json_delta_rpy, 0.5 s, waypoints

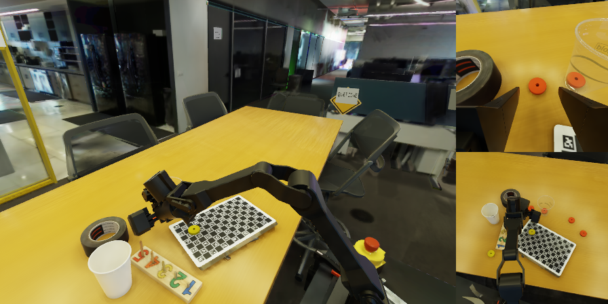R 574 191 61, 81 -3 -59, -4 -100 0, 53. Camera 36 457 542, 60 -68 -42, -74 -67 3

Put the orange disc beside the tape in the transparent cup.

{"arm": {"position": {"x": 11.3, "y": -0.6, "z": -14.0}, "rotation": {"roll": 0.4, "pitch": -0.3, "yaw": -0.3}}}
